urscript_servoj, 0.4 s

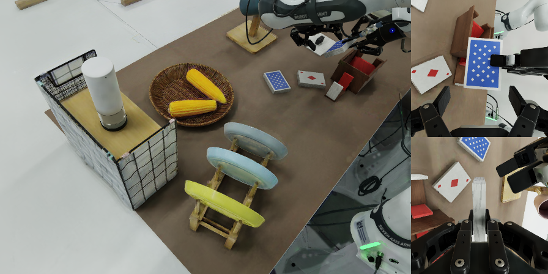R joints 13 -5 38 -131 -47 143 -3, 418 52 182, 64 1 -77, 77 0 64, 18. L joints -16 22 3 -94 -40 76 64, 461 108 184, -63 -49 -60, -64 -11 76, 88. Camera 246 960 732, 35 -45 -82, -72 -69 7
servoj([0.2284, -0.0867, 0.6680, -2.2837, -0.8267, 2.5028, -0.0482]) # right
rq_move(203) # right
servoj([-0.2843, 0.3774, 0.0592, -1.6366, -0.7023, 1.3297, 1.1195]) # left
rq_move(0) # left

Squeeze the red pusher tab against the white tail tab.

servoj([0.2308, -0.1595, 0.6604, -2.3143, -0.6450, 2.4402, 0.0632]) # right
rq_move(255) # right
servoj([-0.3342, 0.2620, 0.0757, -1.7604, -0.6484, 1.4450, 0.9067]) # left
rq_move(1) # left
